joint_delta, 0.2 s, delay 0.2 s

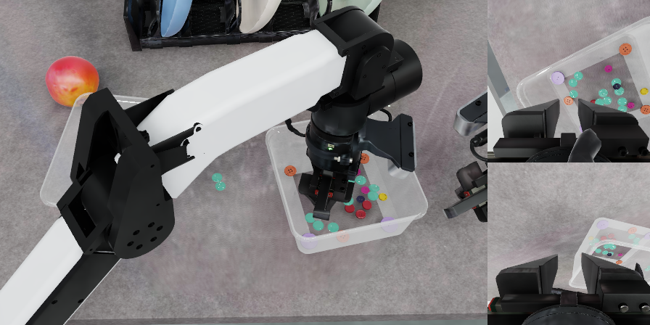R joints 2 60 41 -46 -12 -24, 234 -258 113, 41 21 -89, -46 89 0, 28. L joints -56 144 138 -90 5 49, 243 -91 73, -14 2 -99, 95 -27 -14, 22. Camera -116 -11 717, 54 3 -84, 0 -100 -3

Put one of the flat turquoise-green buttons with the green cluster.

R496502498505486490501 L498522478522493519499
